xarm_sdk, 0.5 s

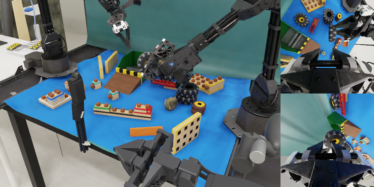R 2 -73 197, 79 57 -23, -48 33 -81, 25. L -6 35 231, 7 -47 -88, -80 -56 23, 47. Camera -777 -448 546, 75 42 -51, 49 -87 0
right.set_servo_cartesian([1.7, -73.3, 196.6, -105.9, 32.4, -63.0])
right.set_gripper_position(347)
left.set_servo_cartesian([-6.0, 34.7, 231.4, 165.3, -24.3, -48.8])
left.set_gripper_position(665)

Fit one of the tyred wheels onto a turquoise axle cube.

right.set_servo_cartesian([0.7, -120.4, 199.0, -106.2, 33.2, -63.0])
right.set_gripper_position(0)
left.set_servo_cartesian([-5.8, 34.6, 231.7, 165.3, -24.3, -48.8])
left.set_gripper_position(672)
